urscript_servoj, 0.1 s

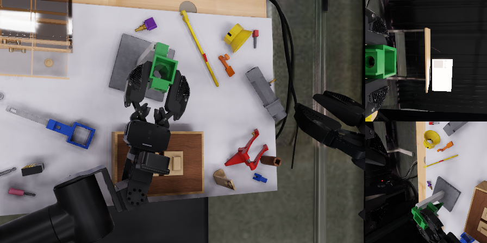R joints 4 -75 -38 -139 20 -54 60, 345 -195 371, 57 43 -70, -34 90 28, 49. L joints -11 46 -60 -134 26 4 54, 420 36 226, 97 -25 0, -25 -97 1, 48. Camera 292 202 876, 4 -30 -95, -1 -95 30
servoj([0.0754, -1.3160, -0.6628, -2.4281, 0.3488, -0.9462, 1.0508]) # right
rq_move(104) # right
servoj([-0.1963, 0.7986, -1.0524, -2.3451, 0.4622, 0.0737, 0.9469]) # left
rq_move(106) # left

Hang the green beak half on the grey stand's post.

rq_move(105) # right
servoj([-0.1914, 0.7957, -1.0571, -2.3263, 0.4519, 0.0553, 0.9410]) # left
rq_move(244) # left
